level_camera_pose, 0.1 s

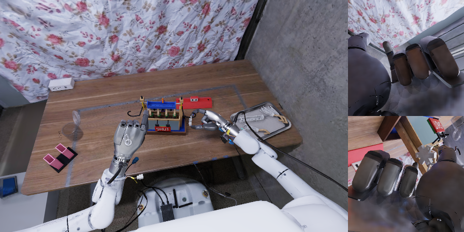R 96 735 468, -89 45 2, -2 0 -100, 52, tips -51 -125 239, -51 -188 243, -20 -140 138, -1 -142 133, 16 -150 128. L -109 540 366, -1 30 95, 1 -95 30, 26, tips -84 144 212, -83 182 217, -43 153 124, -25 150 119, -9 162 112. Camera 878, 0 83 57, 100 0 0
R524684367411545502498500400052t500500500i500500500m500500500r500500500l500500500 L473635341499530595501405530026t500500500i500500500m500500500r500500500l500500500

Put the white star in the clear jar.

R522684367411546502498500400054 L473635341499530595500405530028
